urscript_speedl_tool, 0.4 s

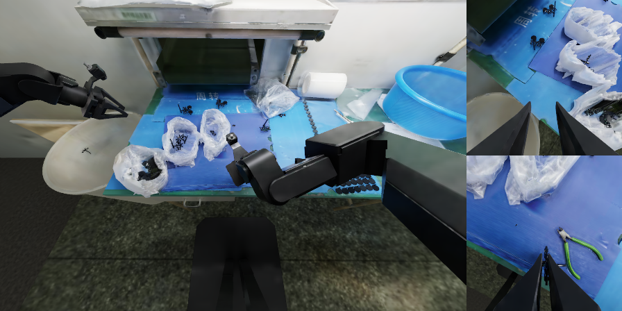R 23 412 182, -19 91 36, 86 -2 51, 9. L -390 323 362, 46 82 34, 59 1 -81, 39. Base. Camera 469, 0 87 49, 100 0 0

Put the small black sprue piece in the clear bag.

speedl(in_tool([0.212, -0.122, -0.072, 0.48, 0.01, -0.96]), a=5) # right
rq_move(255) # right
speedl(in_tool([0.000, 0.000, 0.000, 0.00, 0.00, 0.00]), a=5) # left
rq_move(154) # left
set_base([0.000, 0.000, 0.000])
